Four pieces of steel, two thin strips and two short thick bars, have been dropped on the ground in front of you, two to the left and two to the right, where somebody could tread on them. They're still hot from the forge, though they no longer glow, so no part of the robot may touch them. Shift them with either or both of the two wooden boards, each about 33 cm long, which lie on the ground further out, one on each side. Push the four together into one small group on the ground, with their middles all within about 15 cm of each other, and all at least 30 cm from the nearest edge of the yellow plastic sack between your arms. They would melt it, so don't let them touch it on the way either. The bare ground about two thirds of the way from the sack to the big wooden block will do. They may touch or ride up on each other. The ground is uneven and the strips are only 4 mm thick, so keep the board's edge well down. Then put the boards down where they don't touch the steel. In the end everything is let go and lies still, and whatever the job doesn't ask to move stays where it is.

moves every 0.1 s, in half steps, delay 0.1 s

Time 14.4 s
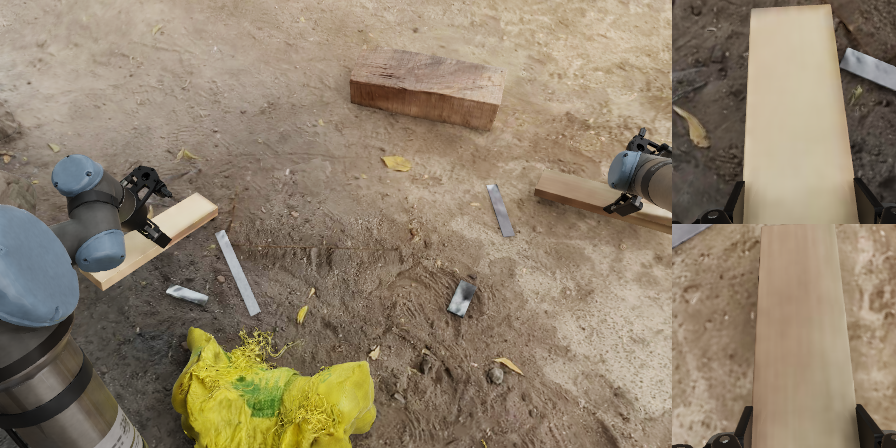C560 R660743401478596515550497587068 L391737379505599516578506438074

R491498509494474497490 L507488452494512503490
R491498511494472497490 L507488452494514503490
R491498509494474499490 L507490456494512503490
R491498509494474499490 L507490456494512503490
R491498509494474499490 L507490454493512505490
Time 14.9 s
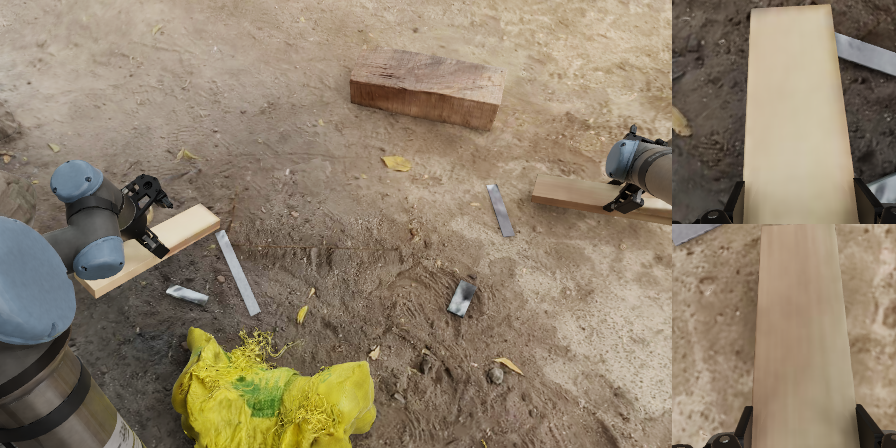C560 R659742402478597509537500593068 L392736372504599513574505433074

R491498509494472497490 L507490452493512505490
R491500509494472497490 L507490451493514505490
R491500509494474497490 L509492457496512504490
R491500509494474497490 L509492457496512504490
R491498509494474497490 L509492455496512504490
